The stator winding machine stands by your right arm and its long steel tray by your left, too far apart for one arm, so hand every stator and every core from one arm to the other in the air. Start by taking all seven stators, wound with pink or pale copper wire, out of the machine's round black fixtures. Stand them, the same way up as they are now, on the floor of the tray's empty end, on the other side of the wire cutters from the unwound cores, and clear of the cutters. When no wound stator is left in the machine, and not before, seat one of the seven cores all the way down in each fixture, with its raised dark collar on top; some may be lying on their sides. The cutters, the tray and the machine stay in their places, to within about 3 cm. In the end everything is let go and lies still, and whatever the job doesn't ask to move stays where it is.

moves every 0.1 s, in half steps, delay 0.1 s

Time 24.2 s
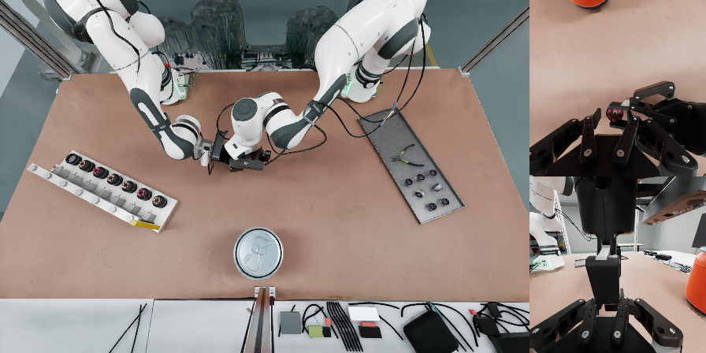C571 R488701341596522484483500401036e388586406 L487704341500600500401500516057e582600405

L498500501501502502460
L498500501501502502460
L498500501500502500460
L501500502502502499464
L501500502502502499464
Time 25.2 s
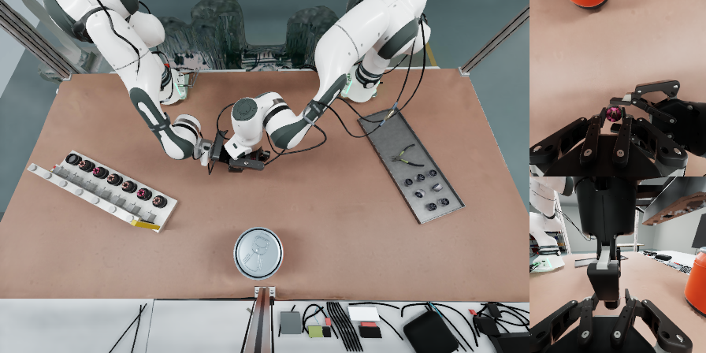C571 R489700341596522483483500401059e388586406 L487704341500600500401500516036e582600405

R468502501e507490515 L528502507500506500490
R428500502500508500500e494478525 L566504518501512502490
R397494503502514499500 L598502526500516503490
R361484505502518499500 L638500536498520501490
R336474506500520497500 L670498544498524501490
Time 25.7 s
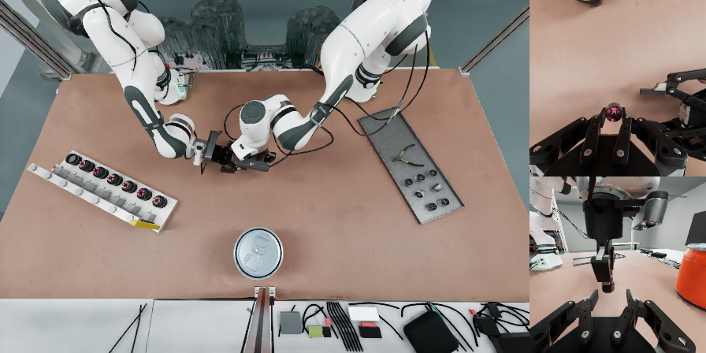C571 R481702341595523481480500402062e387584408 L493706342501600502402500522036e585598404

R320462504498522497500 L687498551497526502490
R311454503495524496500 L695498555497526502490
R312448504495522496500 L696498557498524504490
R316446509493518498500 L694498556500524503490
R321448513494516499500 L689496550498524504490
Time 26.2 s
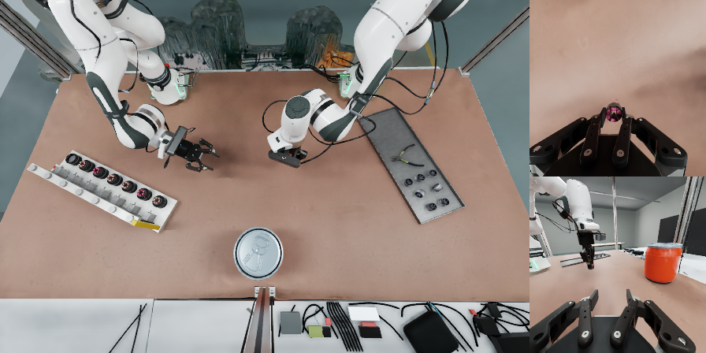C571 R448698338590524464462503407062e376576416 L525709347502600501408501539036e602581412

R324450513494514499500 L685496545498524504490
R325456515496514498500 L681496540496524505490
R325462515499516498500 L681496536496524505490
R325472518499516498500 L678494533495524506490
R326480519499516498500 L677494531494524505490
